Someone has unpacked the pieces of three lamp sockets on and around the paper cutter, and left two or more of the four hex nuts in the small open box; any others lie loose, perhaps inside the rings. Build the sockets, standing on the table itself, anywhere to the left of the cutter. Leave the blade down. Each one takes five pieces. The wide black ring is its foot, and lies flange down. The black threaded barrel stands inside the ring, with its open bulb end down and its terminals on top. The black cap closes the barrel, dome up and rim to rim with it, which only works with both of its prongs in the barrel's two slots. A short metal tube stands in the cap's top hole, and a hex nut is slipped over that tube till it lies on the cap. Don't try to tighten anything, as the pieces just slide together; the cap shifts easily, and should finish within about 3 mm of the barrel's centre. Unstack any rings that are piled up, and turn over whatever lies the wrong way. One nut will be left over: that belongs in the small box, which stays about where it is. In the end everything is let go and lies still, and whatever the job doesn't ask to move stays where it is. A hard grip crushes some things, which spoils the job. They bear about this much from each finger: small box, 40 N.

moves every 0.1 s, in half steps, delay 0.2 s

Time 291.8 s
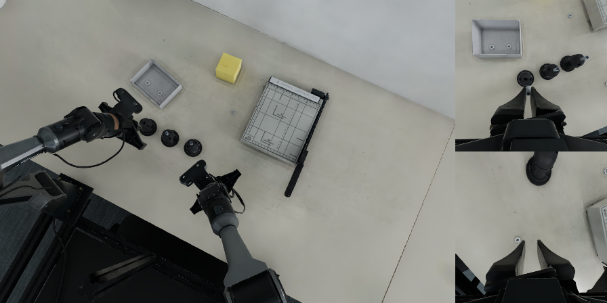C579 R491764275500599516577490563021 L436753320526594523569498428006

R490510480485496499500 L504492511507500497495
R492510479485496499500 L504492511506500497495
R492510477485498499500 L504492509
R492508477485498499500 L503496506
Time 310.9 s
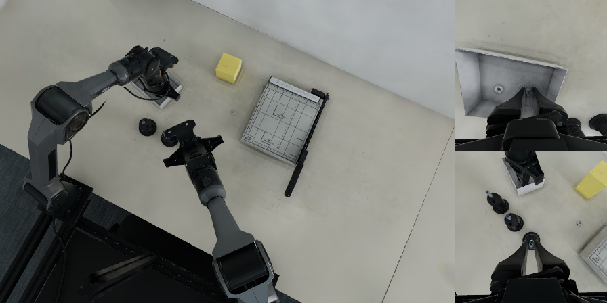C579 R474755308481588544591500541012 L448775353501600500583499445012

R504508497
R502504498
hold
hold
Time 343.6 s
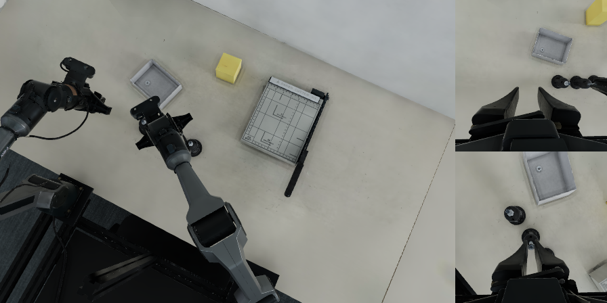C579 R455757317488597522586499550011 L411742337515594530590499455034

R501510496493500495490
R503508495493500497490
R503506495495500497490
R505504493
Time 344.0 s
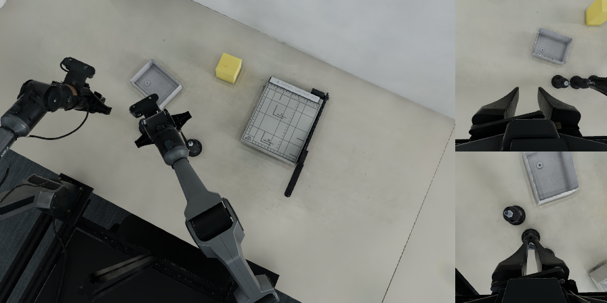C579 R455758318489598519586499550011 L411742337515594530590499455034

R504502491
R505500493
R505500493
R505500493
R503500495
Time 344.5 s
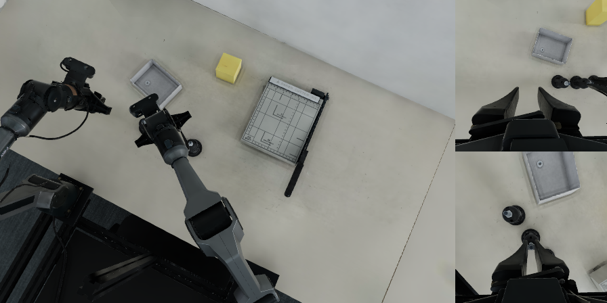C579 R455758318490598518586499550011 L411742337515594530590499455034

hold
hold
hold
hold
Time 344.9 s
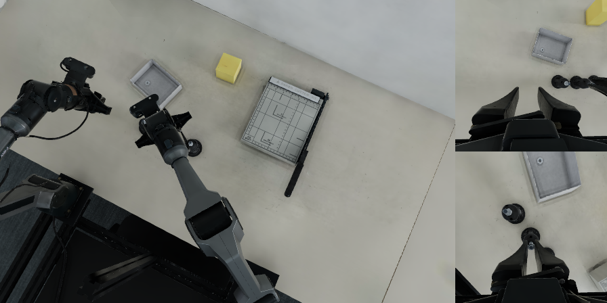C579 R456759317491598517586499550011 L411742337515594530590499455034

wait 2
R500502500
R498502502
R498506502
R498508502
R499510504
R499512504
R499512504
R496508503
R497506505500500502524
R497506505500502502524
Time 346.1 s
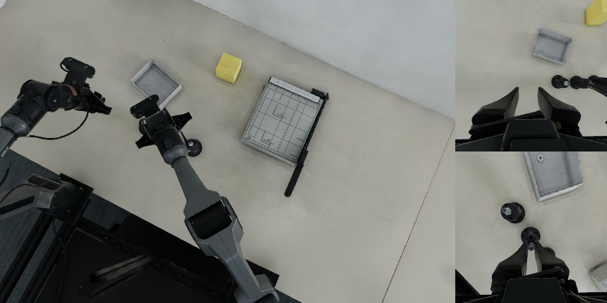C579 R456759317491598517586499550011 L411742337515594530590499455034

R497506505500500502517
R497506505
R497504505
R496500503
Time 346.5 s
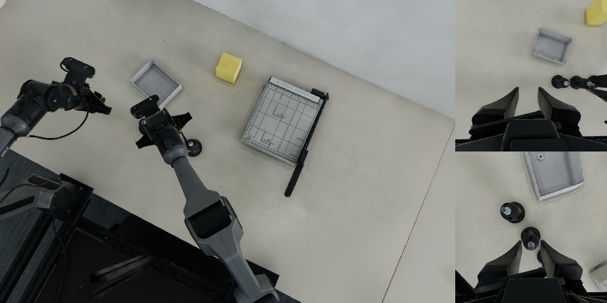C579 R456760317491598516586499550033 L411742337515594530590499455034

R496500503
hold
hold
R502492498
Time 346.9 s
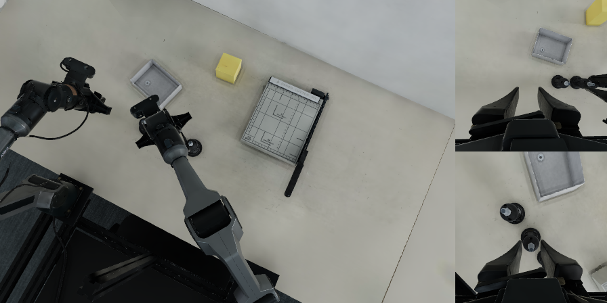C579 R455760317491598517586499550033 L411742337515594530590499455034

R503486493498500498500
R503478493
R503468493
R514452497502502500500
R522438500505506503500
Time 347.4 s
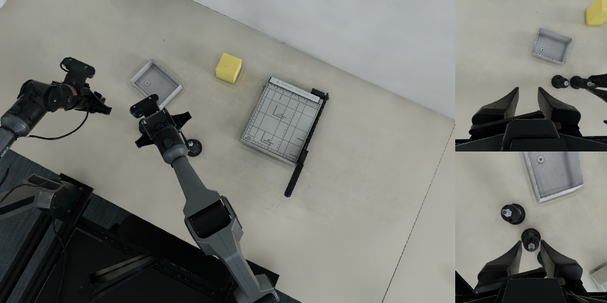C579 R455759317491598517586499550033 L411742337515594530590499455034

R551426502509512504500
R584426502509518504500
R601444497507522503500
R600460493507522503500
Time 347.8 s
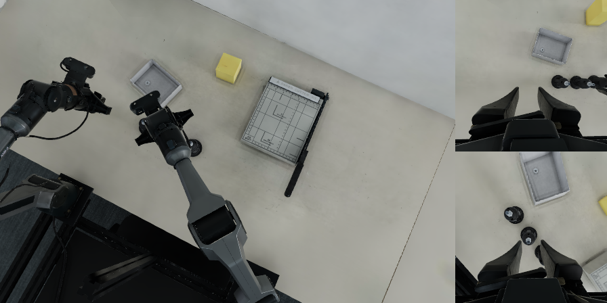C579 R461749318490597521588499547033 L411742337515594530590499455034

R593470488505520503500
R569478491504514501500
R568480485504516501500
R571480478504518501500
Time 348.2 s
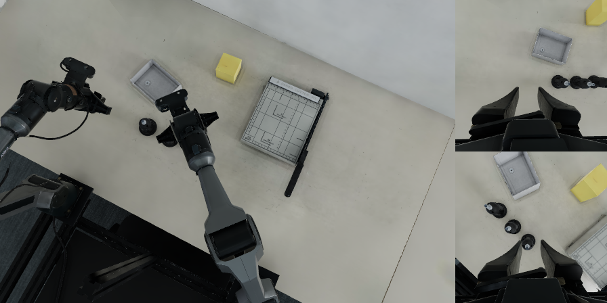C579 R476744316491597524593499537033 L411742337515594530590499455034

R583480474504520501500
R570482481502516502500
R569484477504516501500
R571484468504516501500
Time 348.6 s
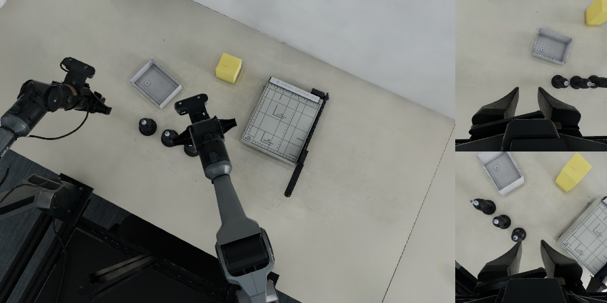C579 R487741313493596526596499528033 L411742337515594530590499455034

R578486463504518501500
R564486471504516501500
R563490466504516501500
R565492457504516501500
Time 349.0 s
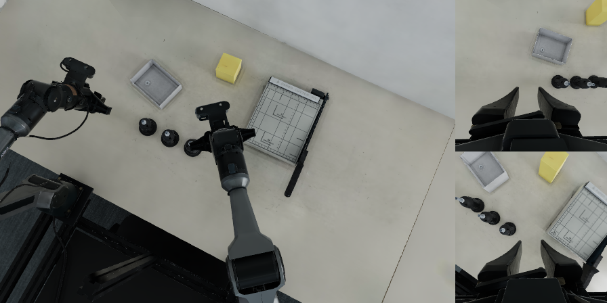C579 R499740307495596528598499519033 L411742337515594530590499455034

R572494450506518501500
R554494463504514501500
R552498462504514501500
R554500453506516499500
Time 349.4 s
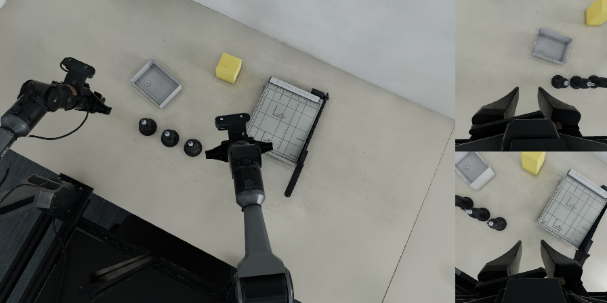C579 R509739300497595531600500510033 L411742337515594530590499455034

R559502446506518499500
R547500456504514499500
R538500462504512499500
R532502465504512499500
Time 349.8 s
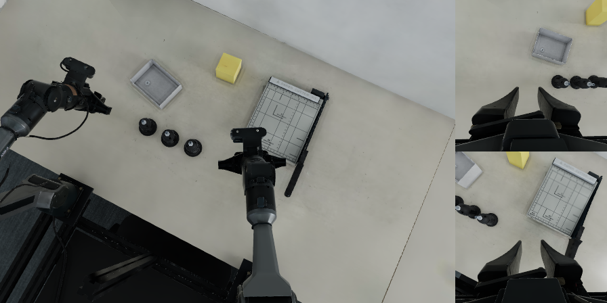C579 R517740293500595533600500501033 L411742337515594530590499455034

R530504466504510499500
R527504470502510500500
R524502475502508500500
R519502480502506500500
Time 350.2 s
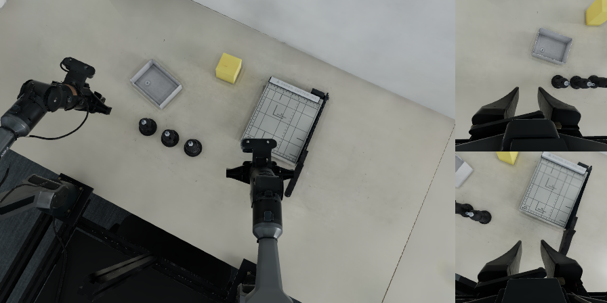C579 R521740287502594534600500496033 L411742337515594530590499455034

R517500482502506500500
R515500483
R513500483502504500500
R513502483502504500500
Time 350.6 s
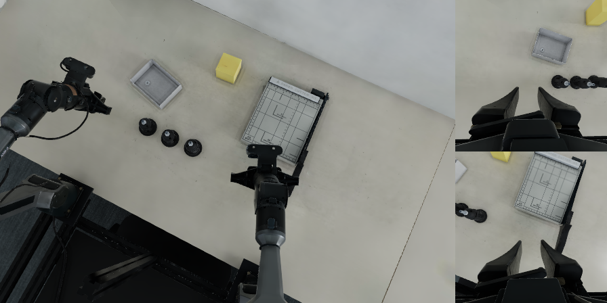C579 R524741285503594534600500493033 L411742337515594530590499455034

R510502488
R507500493
R505498495
R504498497
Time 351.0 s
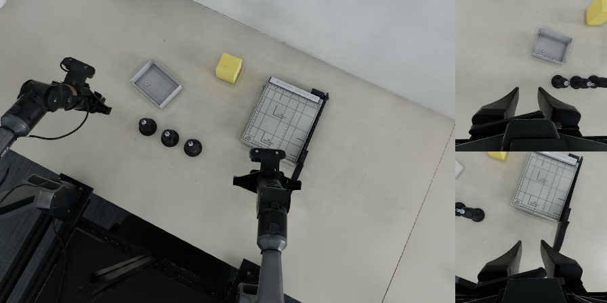C579 R525741283503594534600500491033 L411742337515594530590499455034

R504498497
R503498495
R504498497
hold
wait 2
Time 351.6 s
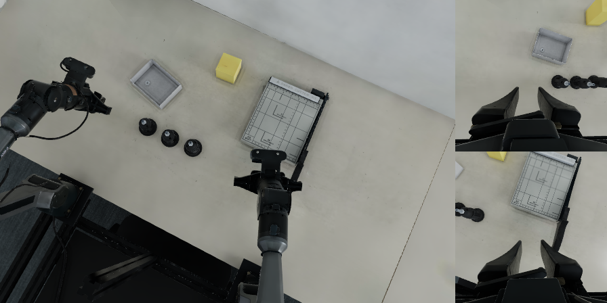C579 R525741283503594535600500491033 L411742337515594530590499455034

hold
hold
hold
hold
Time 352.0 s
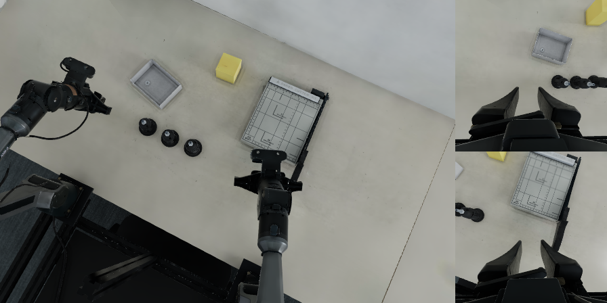C579 R525741283503594535600500491033 L411742337515594530590499455034

hold
hold
hold
hold
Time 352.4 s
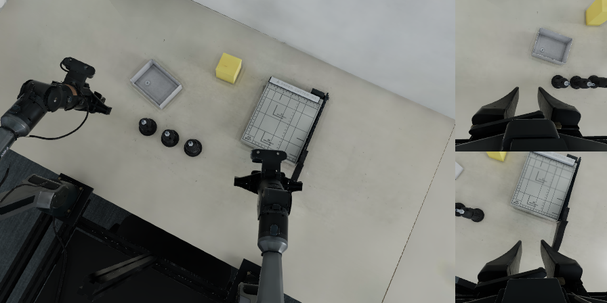C579 R525741283503594535600500491033 L411742337515594530590499455034

hold
hold
hold
hold
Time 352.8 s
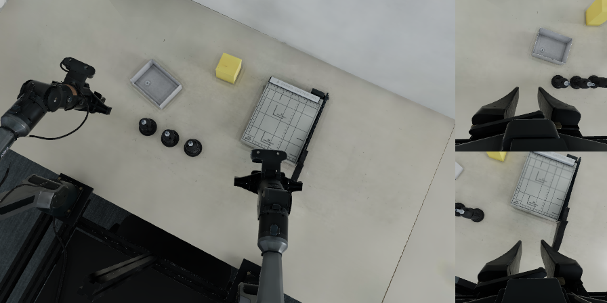C579 R525741283503594535600500491033 L411742337515594530590499455034

done
